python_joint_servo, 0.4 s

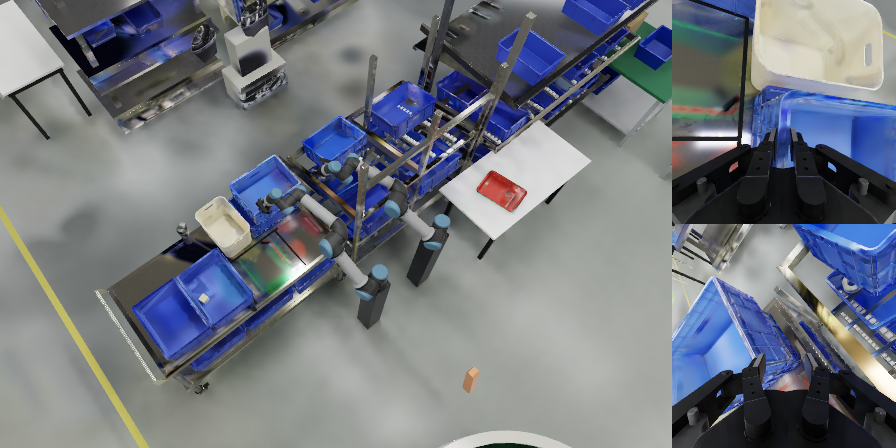R joints -155 -38 24 -111 -94 66, 798 206 924, 55 18 -82, -51 -70 -50, 47. L joints -169 -41 35 -107 -77 -83, 847 650 856, 34 30 -89, 93 6 37, 14. Camera -705 1328 3835, 34 -30 -89, -65 -76 1
right.servo_j([-2.697, -0.663, 0.422, -1.941, -1.648, 1.144])
right.gripper.move(0.047)
left.servo_j([-2.958, -0.715, 0.608, -1.869, -1.339, -1.457])
left.gripper.move(0.014)

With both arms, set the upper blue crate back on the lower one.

left.servo_j([-2.924, -0.679, 0.541, -1.854, -1.359, -1.416])
left.gripper.move(0.000)
